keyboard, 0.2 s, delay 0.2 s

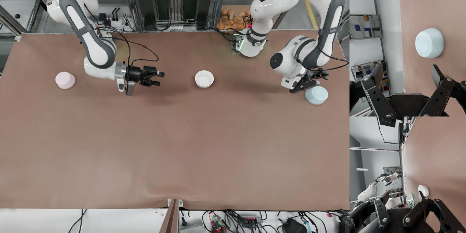R -82 769 466, 94 33 -3, -33 94 1, 88. L 746 856 493, 86 50 -3, -50 86 2, 88. Camera 1036, -2 94 33, 100 3 0

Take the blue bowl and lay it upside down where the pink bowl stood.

R> x1
